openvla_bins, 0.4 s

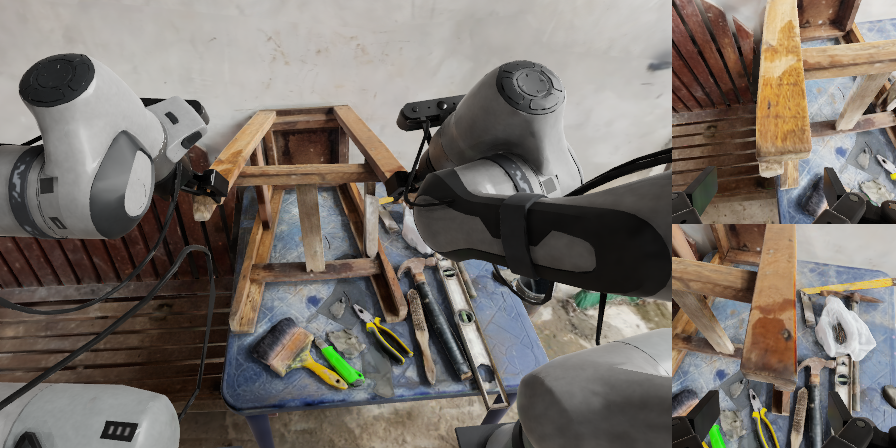R 150 -60 735, -11 22 97, 97 -19 16, 88. L -250 -48 713, 3 25 97, 100 5 -5, 88. Camera 922, -1 -68 -73

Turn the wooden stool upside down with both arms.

128 129 129 128 128 128 254 128 129 129 129 129 127 253
